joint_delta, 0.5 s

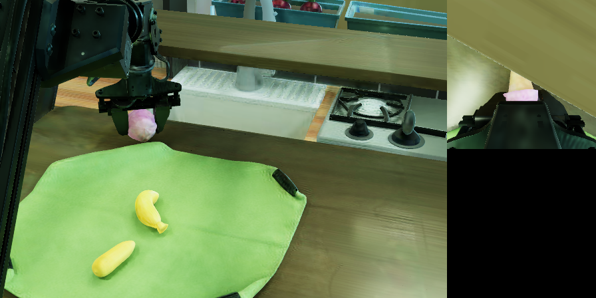R joints 14 49 -35 5 60 -19, 491 137 35, 27 16 -95, 52 -86 0, 36. Camera -151 -199 404, 82 29 -49, 34 -94 0

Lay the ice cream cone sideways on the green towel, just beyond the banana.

R508490464440598726464
